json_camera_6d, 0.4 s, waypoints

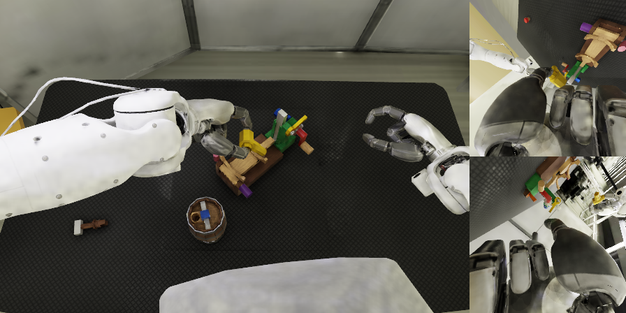R 303 -61 735, -82 -6 57, -32 86 -38, 30, tips -41 -78 199, -37 -112 198, -18 -77 99, 1 -78 93, 19 -85 82. L 19 -23 612, 52 54 66, 0 -78 63, 24, tips -46 82 195, -45 116 197, -21 74 101, -1 77 95, 18 83 84. Camera 786, 0 -42 -91
{"right": {"position": [0.303, -0.061, 0.735], "rotation": [0.467, 0.500, 0.729, -0.325, 0.864, -0.385], "gripper": 0.030, "thumb": [-0.041, -0.078, 0.199], "index": [-0.037, -0.112, 0.198], "middle": [-0.018, -0.077, 0.099], "ring": [0.001, -0.078, 0.093], "little": [0.019, -0.085, 0.082]}, "left": {"position": [0.019, -0.023, 0.612], "rotation": [-0.853, 0.330, 0.405, -0.001, -0.776, 0.630], "gripper": 0.024, "thumb": [-0.046, 0.082, 0.195], "index": [-0.045, 0.116, 0.197], "middle": [-0.021, 0.074, 0.101], "ring": [-0.001, 0.077, 0.095], "little": [0.018, 0.083, 0.084]}}

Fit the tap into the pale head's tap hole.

{"right": {"position": [0.303, -0.061, 0.735], "rotation": [0.468, 0.500, 0.729, -0.325, 0.864, -0.384], "gripper": 0.032, "thumb": [-0.041, -0.078, 0.199], "index": [-0.037, -0.112, 0.198], "middle": [-0.018, -0.077, 0.099], "ring": [0.001, -0.078, 0.093], "little": [0.019, -0.085, 0.082]}, "left": {"position": [0.005, -0.019, 0.591], "rotation": [-0.872, -0.034, 0.488, 0.255, -0.883, 0.394], "gripper": 0.000, "thumb": [-0.046, 0.082, 0.195], "index": [-0.045, 0.116, 0.197], "middle": [-0.021, 0.074, 0.101], "ring": [-0.001, 0.077, 0.095], "little": [0.018, 0.083, 0.084]}}
